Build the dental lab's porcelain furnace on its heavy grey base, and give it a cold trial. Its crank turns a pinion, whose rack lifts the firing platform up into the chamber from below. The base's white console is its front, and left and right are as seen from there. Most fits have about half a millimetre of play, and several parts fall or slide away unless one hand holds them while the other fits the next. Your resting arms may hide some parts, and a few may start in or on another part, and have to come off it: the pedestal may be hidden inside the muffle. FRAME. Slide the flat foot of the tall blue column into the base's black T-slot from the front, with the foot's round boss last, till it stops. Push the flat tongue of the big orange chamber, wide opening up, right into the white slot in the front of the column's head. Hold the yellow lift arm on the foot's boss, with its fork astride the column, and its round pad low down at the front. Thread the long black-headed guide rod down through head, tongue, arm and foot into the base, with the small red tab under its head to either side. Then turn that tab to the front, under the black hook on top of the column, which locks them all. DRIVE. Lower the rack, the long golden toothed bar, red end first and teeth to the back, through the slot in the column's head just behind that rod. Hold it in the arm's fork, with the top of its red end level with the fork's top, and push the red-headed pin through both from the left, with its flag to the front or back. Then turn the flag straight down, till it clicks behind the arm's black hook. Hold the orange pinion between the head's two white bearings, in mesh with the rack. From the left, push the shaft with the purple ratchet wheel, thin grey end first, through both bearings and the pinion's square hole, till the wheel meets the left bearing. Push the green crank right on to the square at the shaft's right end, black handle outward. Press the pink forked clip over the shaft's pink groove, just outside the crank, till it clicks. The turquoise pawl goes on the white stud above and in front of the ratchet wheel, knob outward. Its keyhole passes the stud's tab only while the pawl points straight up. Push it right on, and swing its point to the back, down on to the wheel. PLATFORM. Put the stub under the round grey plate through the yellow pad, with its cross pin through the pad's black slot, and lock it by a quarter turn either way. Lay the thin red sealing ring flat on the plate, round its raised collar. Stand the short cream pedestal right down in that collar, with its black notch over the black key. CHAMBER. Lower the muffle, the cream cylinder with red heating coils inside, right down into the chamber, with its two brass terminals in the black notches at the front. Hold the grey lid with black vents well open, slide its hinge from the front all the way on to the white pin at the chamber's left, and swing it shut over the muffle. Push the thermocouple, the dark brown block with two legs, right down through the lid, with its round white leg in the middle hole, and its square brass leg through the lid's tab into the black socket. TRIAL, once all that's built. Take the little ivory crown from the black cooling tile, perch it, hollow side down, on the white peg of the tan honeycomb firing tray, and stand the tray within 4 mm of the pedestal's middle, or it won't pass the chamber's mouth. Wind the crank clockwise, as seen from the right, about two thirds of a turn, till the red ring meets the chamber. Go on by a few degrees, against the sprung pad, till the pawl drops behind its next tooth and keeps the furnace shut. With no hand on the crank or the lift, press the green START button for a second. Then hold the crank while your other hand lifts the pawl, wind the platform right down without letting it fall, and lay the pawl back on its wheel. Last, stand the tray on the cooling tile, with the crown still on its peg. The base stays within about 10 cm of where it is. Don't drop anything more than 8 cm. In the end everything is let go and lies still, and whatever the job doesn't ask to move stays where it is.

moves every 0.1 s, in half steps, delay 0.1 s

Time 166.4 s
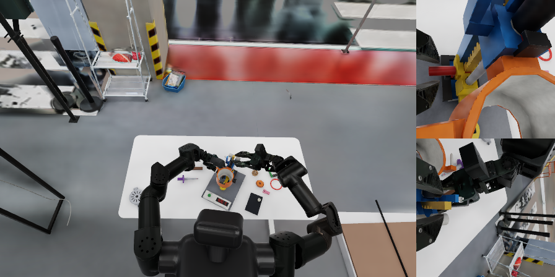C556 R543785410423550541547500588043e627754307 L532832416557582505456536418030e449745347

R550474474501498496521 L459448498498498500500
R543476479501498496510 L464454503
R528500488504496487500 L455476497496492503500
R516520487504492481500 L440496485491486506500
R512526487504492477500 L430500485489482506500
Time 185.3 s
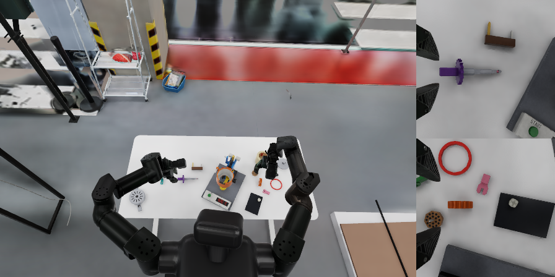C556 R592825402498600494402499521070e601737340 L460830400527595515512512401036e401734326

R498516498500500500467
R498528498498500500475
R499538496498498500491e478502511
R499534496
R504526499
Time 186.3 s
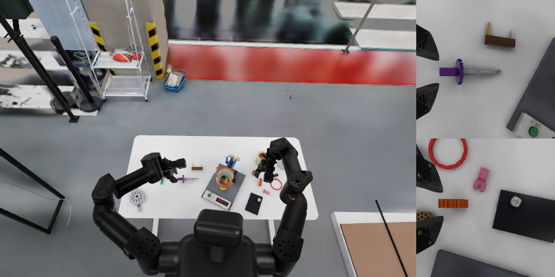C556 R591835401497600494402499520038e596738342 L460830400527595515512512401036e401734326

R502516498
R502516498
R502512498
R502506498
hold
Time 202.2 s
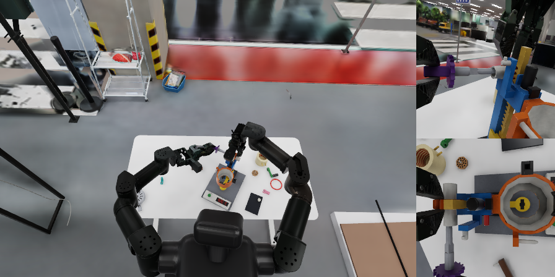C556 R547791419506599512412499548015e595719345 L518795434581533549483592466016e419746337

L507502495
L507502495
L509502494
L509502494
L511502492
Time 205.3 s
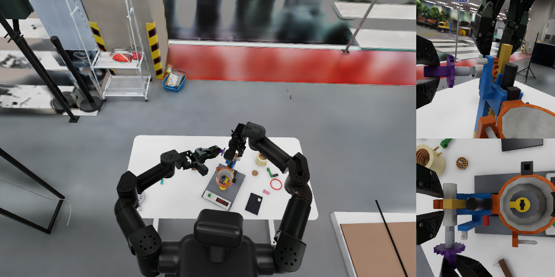C556 R547791419506599512412499548024e595719345 L526795429581533548482592466016e419747337

hold
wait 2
L504498497500498500490
L509498494
L509498494
L511498496
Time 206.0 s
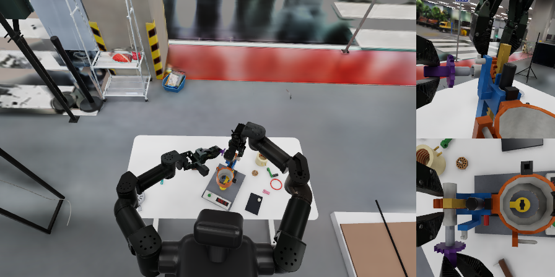C556 R547791419506599512412499548026e595719345 L527795429580534549483592465016e419747336

L513498495
L511498496
L511498496
L513498493
L511498494
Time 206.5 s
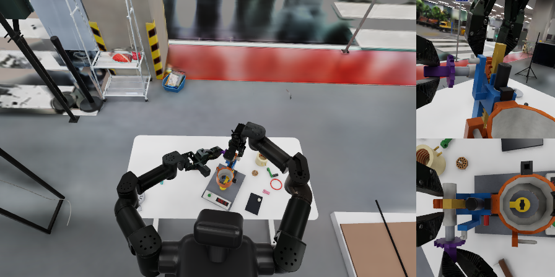C556 R547791419506599512412499548026e595719345 L529795428580534549483592465016e419747337

L511498496
L515498493
L515498493
L513498493
L513498495
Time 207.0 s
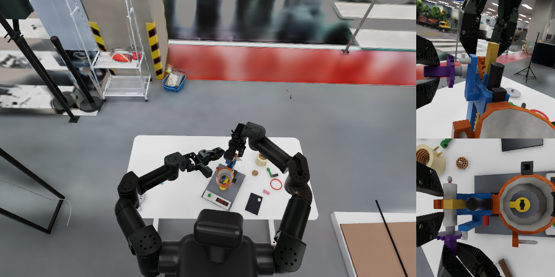C556 R547791419506599512412499548026e595719345 L531795426580534549483592465016e420748337

L511496496
L513496493
L513498493
L513498495
L515498493
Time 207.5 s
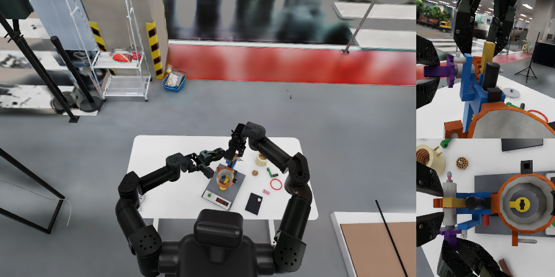C556 R547791419506599512412499548026e595719345 L533795425580534549483592465016e420748337

L515498493
L511496496
L507496496
L507498496
L507498496
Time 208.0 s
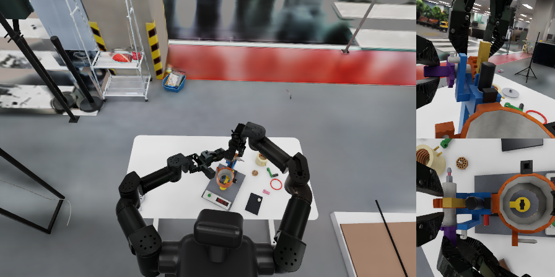C556 R547791419506599512412499548026e595719345 L534795425580534550483592465016e421748337

L507496496
L507496496
L507498496
L507496496
L507496496
R500490498 L507498496
R498480498 L507498496
R505450495498502500500 L507496496
R513428491498504500500 L507496496
R538458497495510503500 L507498496
R561504498491516506500 L507498496
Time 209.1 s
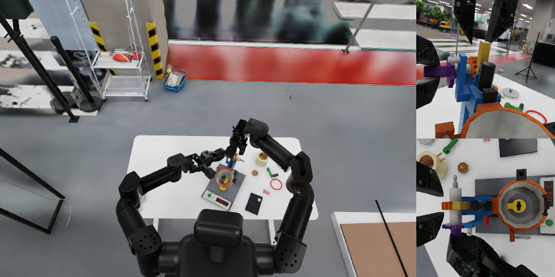C556 R548782417505599510413500549026e597716344 L534795425580534550483592465016e421748337

R575530497489520504500 L507496496
R570536494489520504500 L507496496
R568542493491518504500 L507498496
R568546493490518502500 L507498496
R566548493492520502500e520510490 L507496496
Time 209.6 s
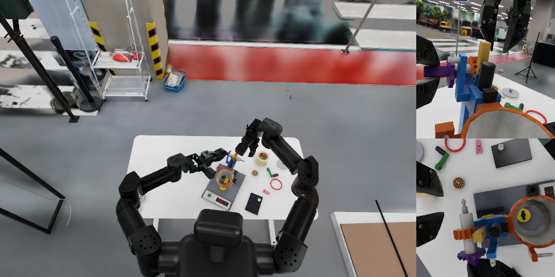C556 R564788416501600501421500562026e603719342 L534795425580534550483592465016e421748337

R562548492492520502500 L507496496
R567546491494518501500 L507498496
R562548492496520501500 L507498496
R563554490496520501500 L507496496
R561552490496520501500 L507496496
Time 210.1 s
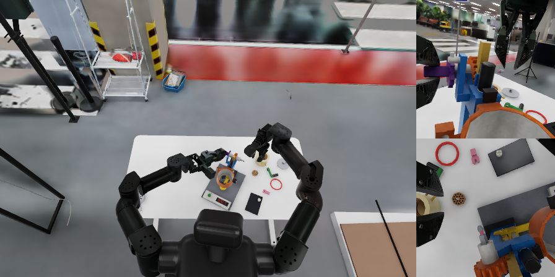C556 R578799415499600497433501574026e608723339 L534795425580534550483592465016e421748337

R565552489498522500500 L507498496
R563552490498522500500 L507498496
R562552486498522500500 L507496496
R561550488500522502500 L507496496
R565550487501522504500 L507498496
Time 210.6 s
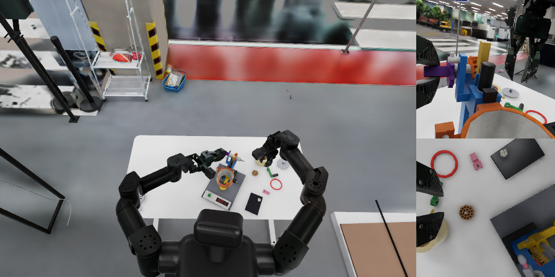C556 R592811414496600497447500585026e613727335 L534795425580534550483592465016e421748337

R565550487501524504500 L507498496
R565552489502522502500 L507498496
R562552492504520501500 L507496496
R558548493502518500500 L507496496
R541532492500512500500 L507498496
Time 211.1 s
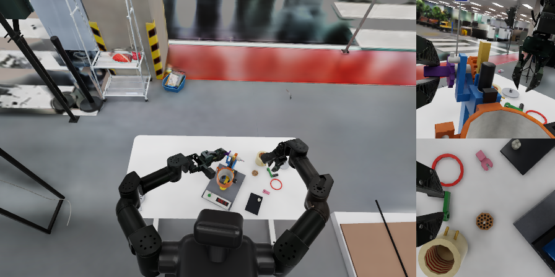C556 R606823413493600502464496593026e617732331 L534795425580534550483592465016e421748337

R531526494502508498500e504520491 L507498496
R528526497504506497500 L507498496
R527528495502506498500 L507496496
R524522495 L507496496
R518516498502504498500 L507498496
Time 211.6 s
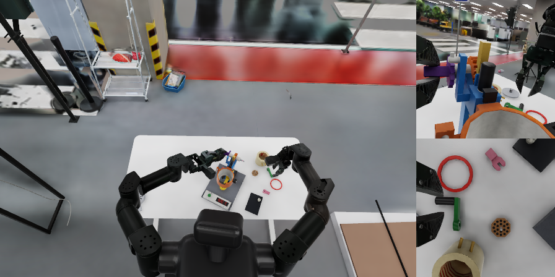C556 R614829412495600504470494595026e618736329 L534795425580534550483592465016e421748337

R514514497 L507498496
R513514495 L507498496
R515514495500502498500 L507496496
R516514497502504498500 L507496496
R513514495 L507498496
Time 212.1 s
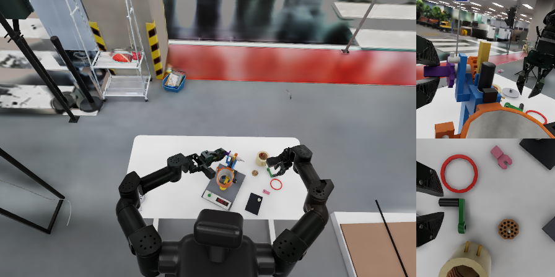C556 R617832412495600506472493596026e618737329 L534795425580534550483592465016e421748337

R511510494 L507498496
R507506495 L507498496
R505502497 L507496496
R504502497 L507496496
R504502497 L507498496
R504502497 L507498496
R504502497 L507498496
L507496496
L507496496
R500520500 L507498496
R500538502500500498500 L507498496
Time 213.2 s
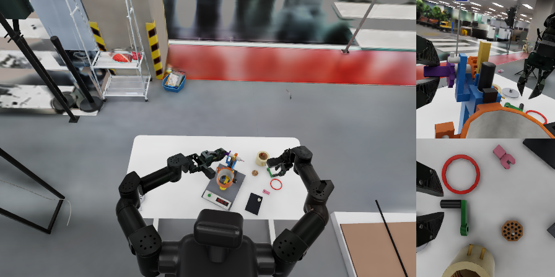C556 R618834412496600506473493596026e618738329 L534795425580534550483592465016e421748337

R496530499 L507498496
R494526501 L507496496
R499526504 L507496496
R496530501 L507498496
R494524501 L507498496
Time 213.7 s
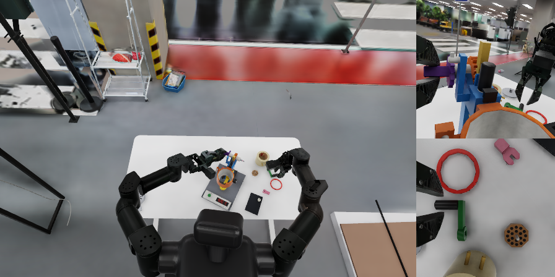C556 R619841412497600506473493596026e613742331 L534795425580534550483592465016e421748337

R496518501 L507498496
R498516502500500498500 L507498496
R498516502 L507496496
R494516501 L507496496
R496516501 L507498496
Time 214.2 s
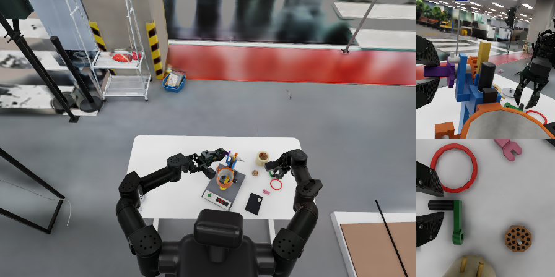C556 R619846412498600506473494596026e609744333 L534795425580534550483592465016e421748337

R498510500 L507498496
R496504501 L507498496
R496502503 L507498496
L507496496
R496500501e505500495 L507496496
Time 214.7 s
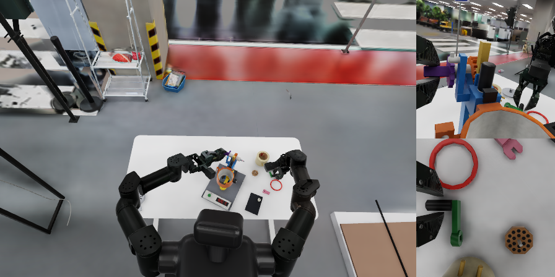C556 R619847413498600506473494596026e607746334 L534795425580534550483592465016e421748337

Re509500494 L507498496
L507498496
L507498496
L507498496
R500502500500500500474 L507496496
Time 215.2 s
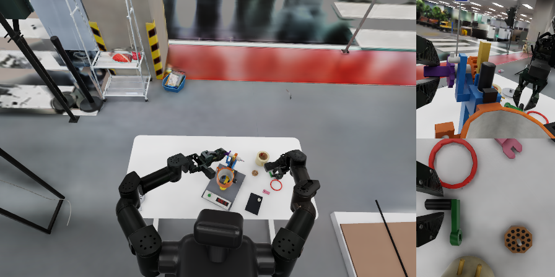C556 R618847413498600506473494596026e607746334 L534795425580534550483592465016e421748337

R500502500500500500474 L507496496
R498502500502500500482 L507498496
R496502501502500500485 L507498496
R498502500500498500485 L507498496
R498502500500498500485 L507498496
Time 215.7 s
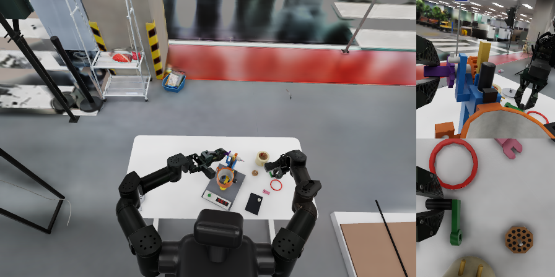C556 R619847413498600506473493596016e608746333 L534795425580534550483592465016e421748337

R496502501 L507496496
L507496496
L507498496
L507498496
L507498496
L507498496
L507498496
L507496496
R498492500 L507496496
R498482500 L507498496
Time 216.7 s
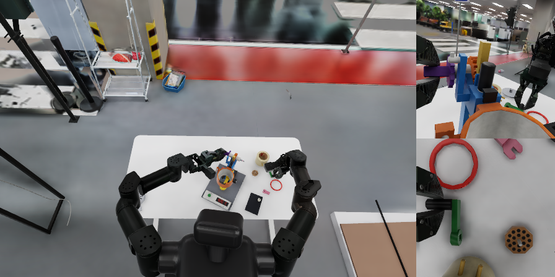C556 R618847412498600506473494596016e609745333 L534795425580534550483592465016e421748337

R507454496500502500490 L507498496
R517428495 L507498496
R518424480497514496490 L507498496
R515432464491524496490 L507498496
R474434471487524496490 L507496496
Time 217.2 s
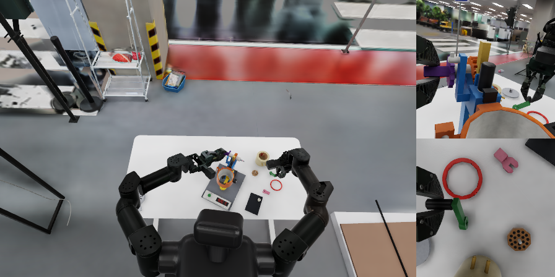C556 R620836407501600502480498598016e619739328 L534795425580534550483592465016e421748337

R440428485485524497490 L507496496
R411426493484522499490 L507498496
R409430493482520502490 L507498496
R407436496482522503490e464492536 L507498496
R408438500484526503490e457492539 L507498496
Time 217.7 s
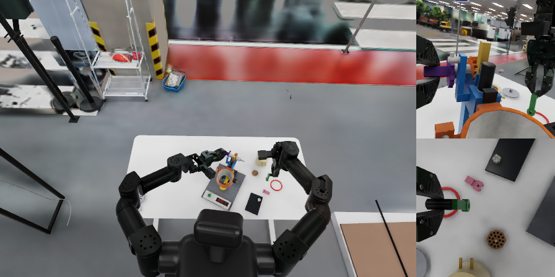C556 R605820401501599483503517599016e618733330 L534795425580534550483592465016e421748337

R412438497487528505490 L507498496
R417434494489528504490 L507498496
R424426486491530506490 L507498496
R424424478489528506490 L507496496
R426424476489528506490e481450518 L507496496
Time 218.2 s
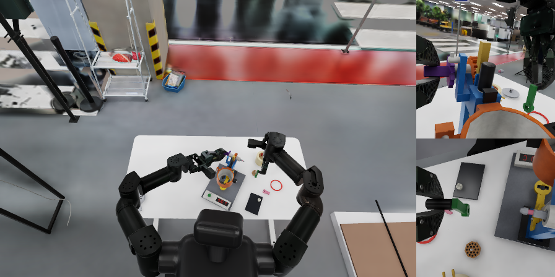C556 R585805396491595471528531591016e610729337 L534795425580534550483592465016e421748337

R424426474489526506490e479446518 L507498496
R445448492494514501490 L507498496
R463476507500506500490 L507498496
R471490510 L507498496
R477492509e478476512 L507498496
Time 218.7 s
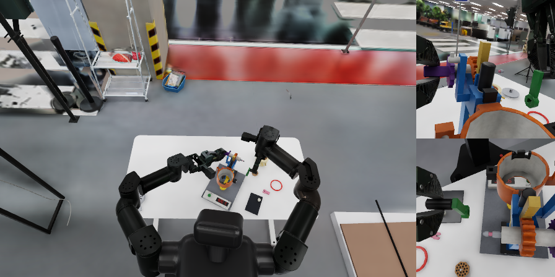C556 R570793392483593466541538583016e605722341 L534795425580534550483592465016e421748337

R479490508500502500490e478470511 L507498496
R488488511 L507498496
R488490511 L507498496
R487494509500502500490 L507496496
R487492507e483476507 L507496496
